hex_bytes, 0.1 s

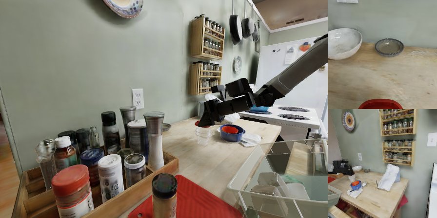R 183 187 568, -72 37 59, 64 0 77, 68. Camera 289, 0 20 98, 100 1 0

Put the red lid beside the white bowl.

7F87FF8057FC7F17F52F5
